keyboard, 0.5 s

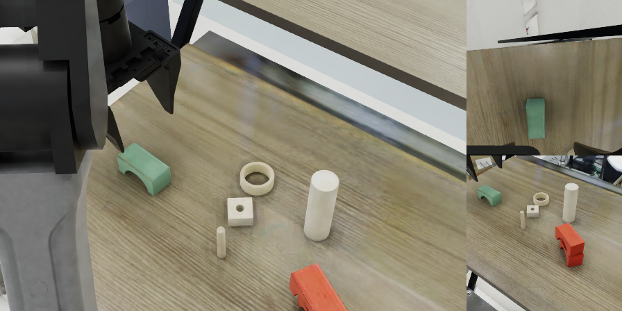R -101 529 502, 1 100 4, 67 -4 74, 73. Camera 610, 0 76 65, 100 0 0

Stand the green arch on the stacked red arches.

-
